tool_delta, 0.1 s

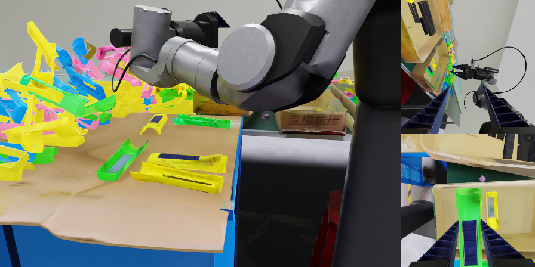R 349 129 1046, -33 94 5, 14 0 99, 41. L 63 26 820, 52 0 85, -1 -100 0, 64. Camera 261, 0 32 95, 100 0 0

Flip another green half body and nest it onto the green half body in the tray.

R488521547499504504485 L500500500500500500501
